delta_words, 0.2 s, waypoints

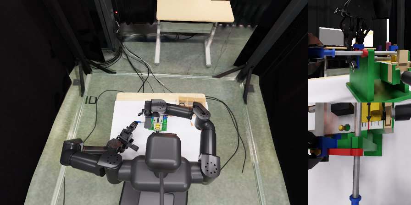R -23 1210 533, 1 97 26, -100 0 6, 9. L -129 1221 457, 55 0 83, 0 100 0, 18. Camera 1337, 1 89 46, 100 -1 0

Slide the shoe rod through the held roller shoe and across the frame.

R right 0 tipaway 0 close 9 L right 4 near 2 tipaway 0 close 18
